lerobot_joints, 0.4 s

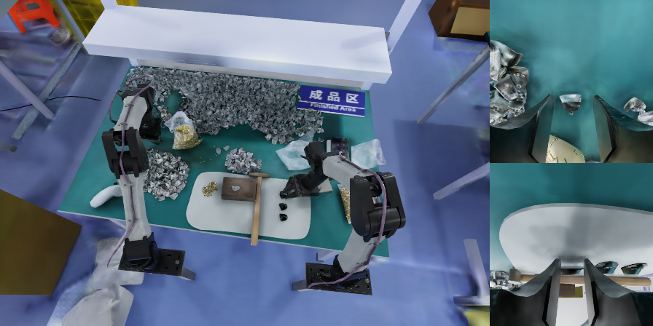R joints 16 108 62 -45 -18 90, 279 -142 12, -9 29 -95, -97 -26 2, 26. L joints 12 147 130 -73 -14 -83, 481 415 6, -3 24 -97, 100 9 -1, 45. Camera -86 0 929, 46 3 -89, 9 -100 1
{"right_j1.pos": 15.8, "right_j2.pos": 107.9, "right_j3.pos": 62.3, "right_j4.pos": -45.0, "right_j5.pos": -18.1, "right_j6.pos": 90.5, "right_grip.pos": 29, "left_j1.pos": 11.8, "left_j2.pos": 146.7, "left_j3.pos": 130.4, "left_j4.pos": -72.7, "left_j5.pos": -14.0, "left_j6.pos": -83.4, "left_grip.pos": 52}

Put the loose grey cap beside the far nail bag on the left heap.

{"right_j1.pos": 16.0, "right_j2.pos": 108.3, "right_j3.pos": 62.4, "right_j4.pos": -44.9, "right_j5.pos": -17.6, "right_j6.pos": 90.7, "right_grip.pos": 45, "left_j1.pos": 11.9, "left_j2.pos": 147.0, "left_j3.pos": 129.2, "left_j4.pos": -71.9, "left_j5.pos": -14.1, "left_j6.pos": -82.7, "left_grip.pos": 42}
